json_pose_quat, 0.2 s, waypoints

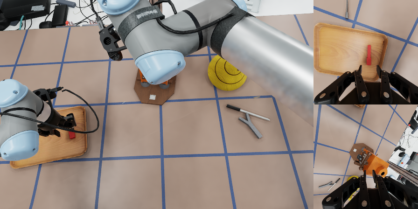R 589 20 303, 38 -8 -92, 87 37 32, 25. L 410 367 71, -2 0 -100, 32 -95 -1, 52. Camera 166 -19 798, 42 4 -91, -3 -100 -5
{"right": {"position": [0.589, 0.020, 0.303], "rotation": [0.183, 0.555, 0.808, 0.074], "gripper": 0.025}, "left": {"position": [0.410, 0.367, 0.071], "rotation": [0.002, -0.986, -0.164, 0.008], "gripper": 0.052}}

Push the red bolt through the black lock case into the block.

{"right": {"position": [0.608, 0.019, 0.312], "rotation": [0.144, 0.445, 0.883, 0.031], "gripper": 0.024}, "left": {"position": [0.409, 0.366, 0.071], "rotation": [0.002, -0.986, -0.164, 0.009]}}
